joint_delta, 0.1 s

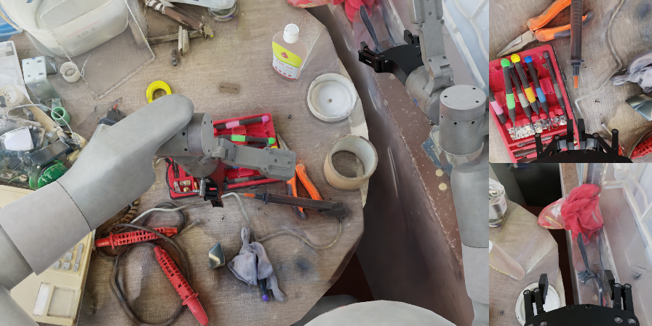R joints 13 15 -5 -105 18 62 -1, 565 -226 179, 80 11 -59, 14 -99 1, 71. L joints -71 37 91 -95 -11 41 -63, 384 85 90, -4 -20 -98, -98 21 -1, 6. Camera 116 82 1118, 28 -4 -96, -14 -99 0

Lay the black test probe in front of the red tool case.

L491470510499501512497502
